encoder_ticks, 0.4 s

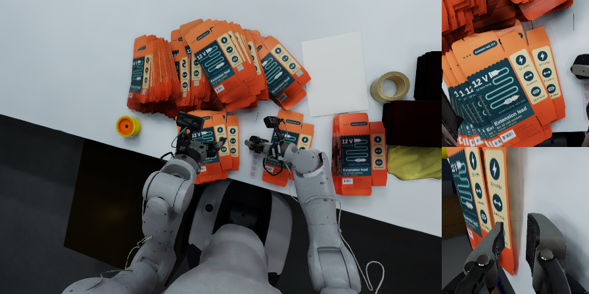R joints -66 -88 66 -57 -26 -15 60, 370 75 32, 5 87 -49, 19 -49 -85, 21. L joints 97 -89 -81 -135 93 6 -80, 368 205 224, 62 -1 -79, -2 -100 0, 121. Camera 378 41 859, -7 17 -98, 24 -96 -18
1298,1050,2794,1394,1756,1874,2726,21,3153,1037,1128,512,3110,2116,1135,121

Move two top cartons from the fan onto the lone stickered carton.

1310,1035,2787,1434,1748,1858,2708,20,3153,1037,1128,512,3110,2116,1135,121
